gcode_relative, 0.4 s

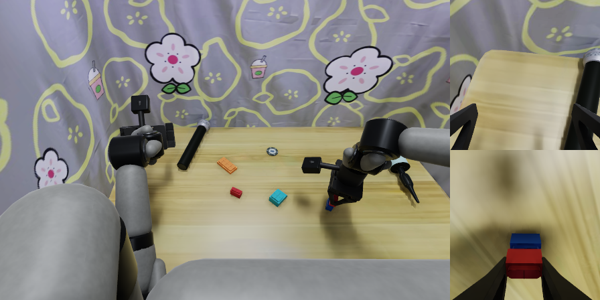R 389 -238 47, -1 0 -100, 90 -43 -1, 30. L 554 274 127, 83 11 -55, 14 -99 0, 89. Base. Camera 64 60 568, 69 0 -72, 0 -100 0

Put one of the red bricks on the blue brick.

T1 G91 G1 X1.6 Y1.1 Z-2.9 A-0.1 B-0.1 C-0.5 S0.0
